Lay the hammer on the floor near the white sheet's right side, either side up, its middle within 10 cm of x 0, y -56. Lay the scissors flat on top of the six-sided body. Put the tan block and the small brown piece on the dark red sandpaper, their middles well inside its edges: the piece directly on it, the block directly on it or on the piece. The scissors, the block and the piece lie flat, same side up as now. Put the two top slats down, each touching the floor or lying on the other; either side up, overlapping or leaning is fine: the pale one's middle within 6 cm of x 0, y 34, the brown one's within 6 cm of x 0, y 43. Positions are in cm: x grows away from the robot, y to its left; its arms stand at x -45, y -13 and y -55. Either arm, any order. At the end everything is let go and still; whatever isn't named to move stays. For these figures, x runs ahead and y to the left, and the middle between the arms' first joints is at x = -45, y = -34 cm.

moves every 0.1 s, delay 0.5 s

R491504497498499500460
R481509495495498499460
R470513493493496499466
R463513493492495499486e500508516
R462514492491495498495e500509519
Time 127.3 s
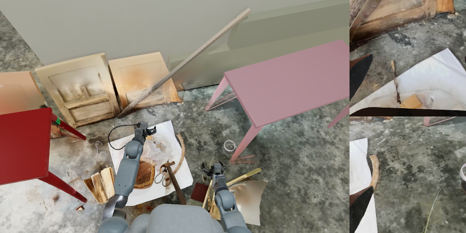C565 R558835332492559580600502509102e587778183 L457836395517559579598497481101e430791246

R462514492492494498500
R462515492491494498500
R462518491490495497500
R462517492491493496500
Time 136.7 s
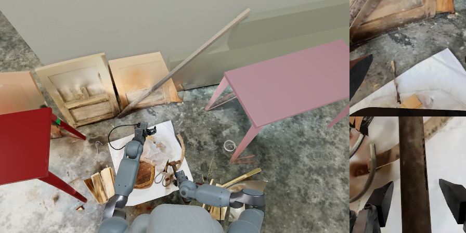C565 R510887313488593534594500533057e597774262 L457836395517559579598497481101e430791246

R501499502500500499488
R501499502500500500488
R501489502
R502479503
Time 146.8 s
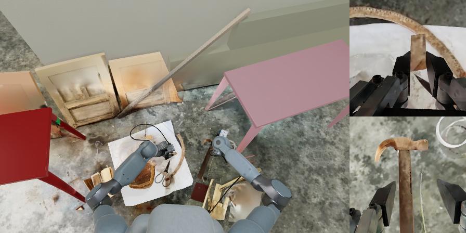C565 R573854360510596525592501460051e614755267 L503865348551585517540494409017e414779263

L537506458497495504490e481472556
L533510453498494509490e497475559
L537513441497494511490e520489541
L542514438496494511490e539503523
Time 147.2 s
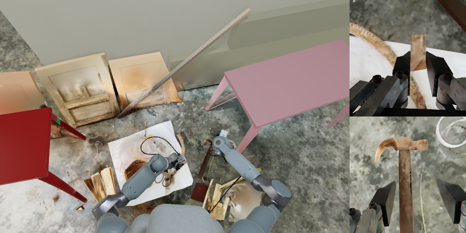C565 R573854360510596525592501460051e614755267 L520868333552583522548493413017e420786253

L544511445496494508490
L532520462496494507490
L522530468495495506490e539509497
L509531483498497504490e525500508
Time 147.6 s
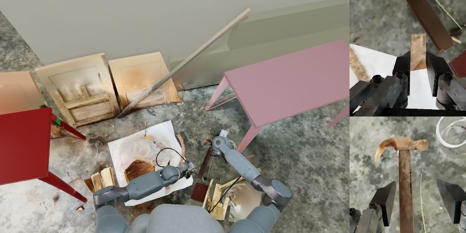C565 R573854360510596525592501460051e614755267 L534870319545586525559493420017e420782264

L503528493500499503490
L498522499
L500515499e507494513
L499508499e503493513
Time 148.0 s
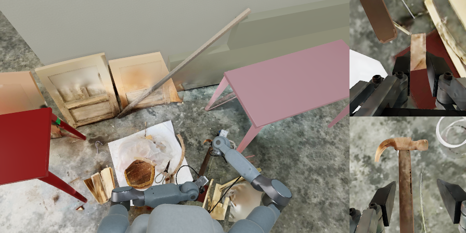C565 R573854360510596525592501460051e614755267 L549876299533591524567495426017e437786266

L498502503
hold
hold
hold
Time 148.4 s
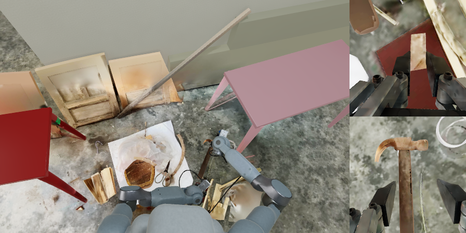C565 R573854360510596525592501460051e614755267 L551886296530593523569496428017e444786268

hold
L500500500500500500540
L500500500500500500540
L500500500500500500540
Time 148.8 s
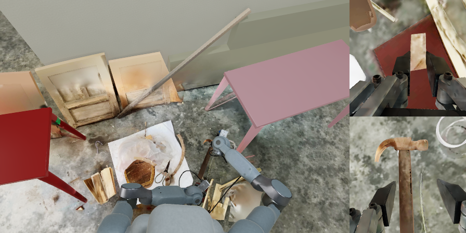C565 R573854360510596525592501460051e614755267 L551887296529593523569496428017e444784270

L500500500500500500526
L500500500500500500514
L500500500500500500506
hold
hold
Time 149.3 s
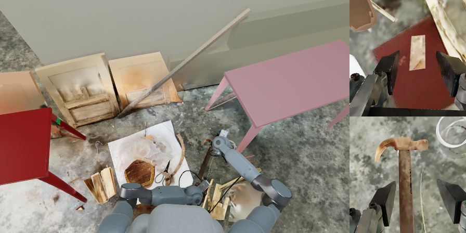C565 R573854360510596525592501460051e614755267 L551887296529593523569496428049e444784270

hold
hold
L499490501
L498480502
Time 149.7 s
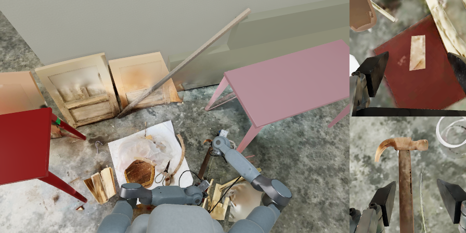C565 R573854360510596525592501460051e614755267 L551887296529593523569496428069e444784271

L494465509500497499500
L489455515500494499500e482486519
L479456527501491499500e477482524
L473460537502490500500
L464472539501487500500
L463477542501486500500
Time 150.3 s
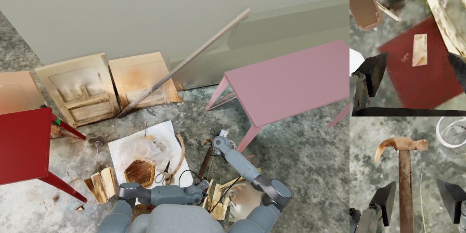C565 R573854360510596525592501460051e614755267 L549882296528593523570497428069e442783272

L459486543500486500500e476479518
L460490545500485500500e477476521
L456494547500486501500
L456498543499486501500
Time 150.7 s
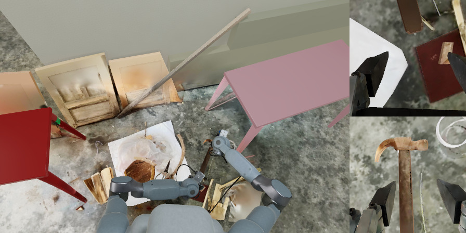C565 R573854360510596525592501460051e614755267 L538867307524593527579498439069e433778278

L454499545500485500500
L455499545500484500500e485486507
L454501544499484500500e487485508
L454500546499485501500
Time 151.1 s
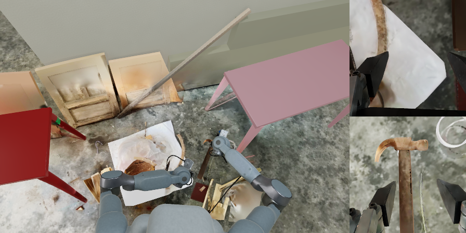C565 R573854360510596525592501460051e614755267 L522863325517594531590498457069e423771283

L452500543499484500500
L452499544499483500500
L451500543499483500500
L452499544499484500500
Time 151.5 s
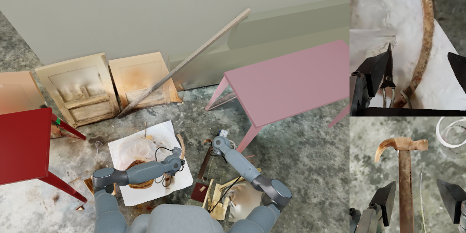C565 R573854360510596525592501460051e614755267 L504863342510594532597498477069e416767284

L451499543499483499500
L451498543499483499500
L453498540499484499500
L455498539499484499500
